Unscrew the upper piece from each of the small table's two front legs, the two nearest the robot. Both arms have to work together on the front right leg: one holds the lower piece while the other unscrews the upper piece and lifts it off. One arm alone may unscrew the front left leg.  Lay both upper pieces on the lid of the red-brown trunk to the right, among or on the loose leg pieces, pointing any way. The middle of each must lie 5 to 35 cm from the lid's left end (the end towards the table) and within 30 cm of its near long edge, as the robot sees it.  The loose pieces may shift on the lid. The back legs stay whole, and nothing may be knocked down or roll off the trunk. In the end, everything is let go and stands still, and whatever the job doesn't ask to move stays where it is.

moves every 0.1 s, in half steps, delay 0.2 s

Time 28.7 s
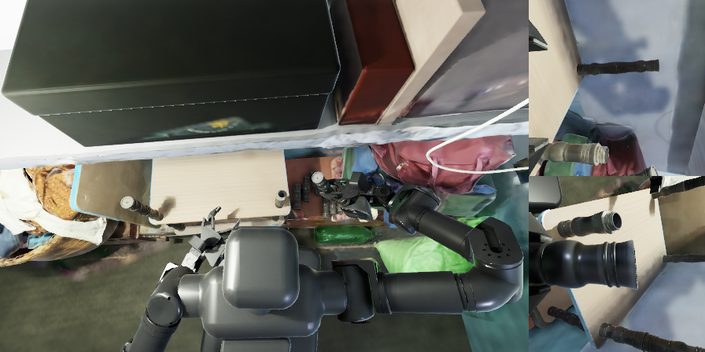C571 R551739322427558537544499590037e619648248 L459745301548504588588500452082e408715175

R516544485482540479490 L381468466504462499500
R516546485480540481490 L374472466504470499500e492426480
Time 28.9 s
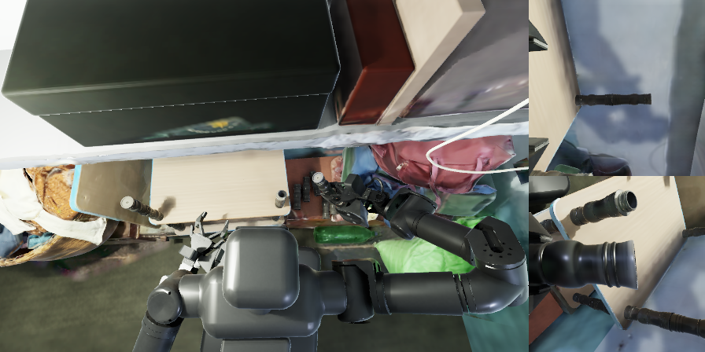C571 R554744321439566544558499581037e617644248 L447741297532502595595500468082e413707168

R513550487479540483490 L372478470501482502500e462428495
R510556486477538482490 L375484470500492502500
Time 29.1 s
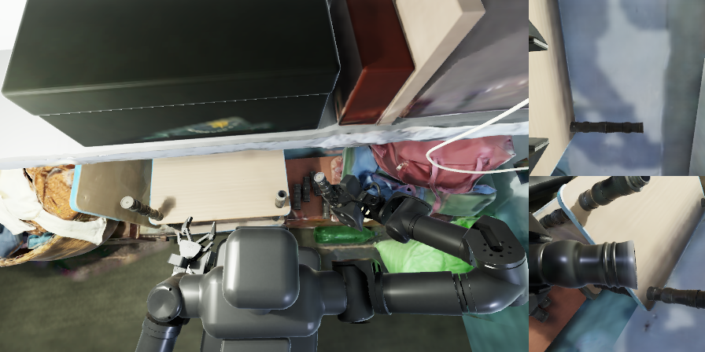C571 R557749321452573549571499571037e616643249 L434737294520500598598499480082e414700165

R505568487475538486490 L373486474499500504500
R500576490474538488490 L372488476499504504500
